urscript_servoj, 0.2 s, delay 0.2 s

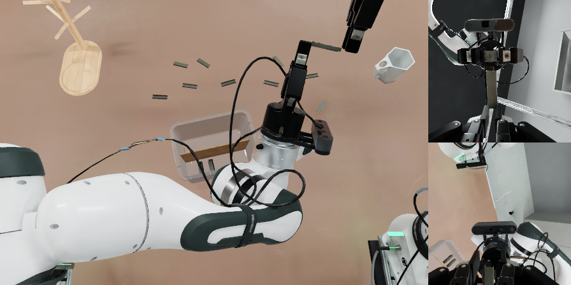R joints 24 -1 3 -90 33 58 144, 281 -214 533, -68 18 -71, -68 21 71, 31. L joints -110 33 30 -107 123 81 -55, 289 -138 512, 71 -20 67, 65 -17 -74, 13. Camera -93 20 1037, 36 1 -93, -1 -100 -1
servoj([0.4194, -0.0254, 0.0468, -1.5669, 0.5754, 1.0170, 2.5146]) # right
rq_move(165) # right
servoj([-1.9141, 0.5746, 0.5212, -1.8699, 2.1418, 1.4189, -0.9536]) # left
rq_move(217) # left

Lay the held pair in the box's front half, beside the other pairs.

servoj([0.4308, 0.0335, 0.0649, -1.5177, 0.5974, 1.0266, 2.5482]) # right
rq_move(162) # right
servoj([-1.9104, 0.5836, 0.5212, -1.8582, 2.1417, 1.4178, -0.9522]) # left
rq_move(255) # left
